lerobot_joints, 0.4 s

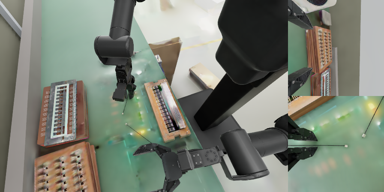R joints -83 -35 104 -95 -87 69 -7, 403 -157 13, 0 0 -100, 88 -48 0, 18. L joints 21 12 4 -137 13 37 -3, 479 229 188, 95 -14 -26, -14 -99 2, 108. Camera 449 265 724, -16 -48 -86, -95 32 0
{"right_j1.pos": -83.0, "right_j2.pos": -34.9, "right_j3.pos": 104.5, "right_j4.pos": -94.7, "right_j5.pos": -86.6, "right_j6.pos": 69.0, "right_j7.pos": -6.9, "right_grip.pos": 17, "left_j1.pos": 20.7, "left_j2.pos": 11.8, "left_j3.pos": 3.8, "left_j4.pos": -136.8, "left_j5.pos": 13.2, "left_j6.pos": 37.2, "left_j7.pos": -2.7, "left_grip.pos": 100}

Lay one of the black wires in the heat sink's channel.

{"right_j1.pos": -83.0, "right_j2.pos": -34.9, "right_j3.pos": 104.8, "right_j4.pos": -94.6, "right_j5.pos": -86.4, "right_j6.pos": 68.6, "right_j7.pos": -6.8, "right_grip.pos": 0, "left_j1.pos": 20.7, "left_j2.pos": 11.8, "left_j3.pos": 3.8, "left_j4.pos": -136.8, "left_j5.pos": 13.2, "left_j6.pos": 37.2, "left_j7.pos": -2.7, "left_grip.pos": 100}
